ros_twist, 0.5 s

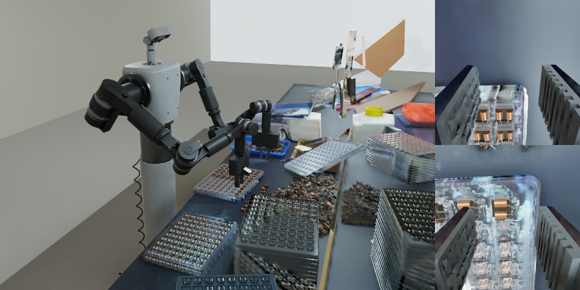R 477 -100 89, 0 0 -100, -14 -99 0, 33. L 511 255 91, 0 -1 -100, 99 -12 0, 33. Camera 945 -1677 874, -32 88 -34, 94 34 0

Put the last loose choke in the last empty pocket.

finished: true
